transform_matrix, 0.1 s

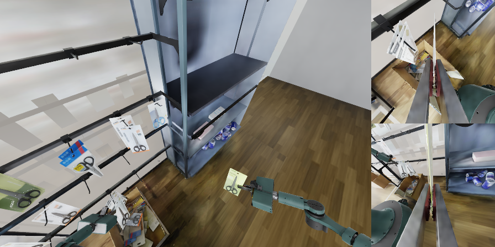R 516 -288 667, 41 78 -46, 82 -54 -20, 2. L 424 423 498, 54 -14 -83, -7 -99 12, 2. Base. Camera 304 0 1383, 68 0 -73, 0 -100 0
right matrix: 0.408 0.815 0.412 0.516 0.297 -0.545 0.784 -0.288 0.864 -0.198 -0.464 0.667; gripper: 0.002
left matrix: 0.841 -0.073 0.537 0.424 0.006 -0.990 -0.144 0.423 0.541 0.124 -0.831 0.498; gripper: 0.002
base: 0.000 0.000 0.000

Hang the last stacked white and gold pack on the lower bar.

right matrix: 0.407 0.815 0.412 0.516 0.296 -0.544 0.785 -0.288 0.864 -0.198 -0.463 0.667; gripper: 0.000
left matrix: 0.835 -0.076 0.545 0.416 0.000 -0.990 -0.138 0.433 0.550 0.115 -0.827 0.474; gripper: 0.000
